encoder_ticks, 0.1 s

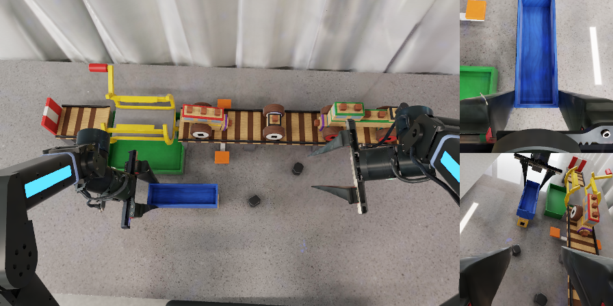R joints -10 113 69 -58 -59 59, 331 -158 218, 5 85 -52, 96 10 25, 57. L joints 4 122 61 -33 30 -84, 318 181 76, -4 -51 -86, -100 2 3, 52. Camera 150 3 845, 33 1 -94, -1 -100 -1
1930,3328,2837,1389,1382,2724,57,2091,3431,2741,1667,2391,1089,52

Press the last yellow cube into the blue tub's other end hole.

1930,3328,2837,1389,1382,2724,58,2092,3431,2715,1724,2395,1084,11
